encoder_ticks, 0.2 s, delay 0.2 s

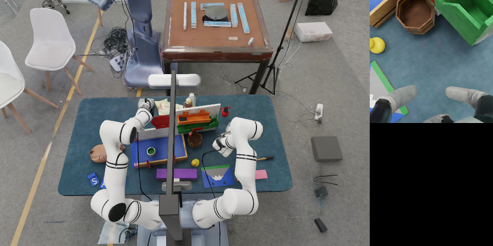R joints 92 -66 -15 -108 35 58 -18, 443 -276 162, 9 35 -93, 85 -52 -11, 35, tips 1 93 127, -13 124 151, -15 79 83, -30 81 74, -49 81 77. L joints -120 -67 35 -81 129 -14 -134, 539 132 263, -9 -38 -92, 99 9 -13, 17, tips 3 95 117, 26 113 143, 27 71 84, 38 80 72, 51 86 60. Camera -151 -24 1290, 52 -2 -85, -4 -100 0
3096,1301,1881,821,2450,2704,1843,35,1,93,127,-13,124,151,-15,79,83,-30,81,74,-49,81,77,685,1291,2441,1122,3513,1889,519,17,3,95,117,26,113,143,27,71,84,38,80,72,51,86,60

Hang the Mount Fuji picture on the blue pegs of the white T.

3028,1233,1879,709,2291,2872,1936,34,1,93,127,-13,124,151,-15,79,83,-30,81,74,-49,81,77,686,1291,2441,1121,3514,1889,519,23,2,95,117,26,112,142,27,71,84,38,80,72,51,86,60
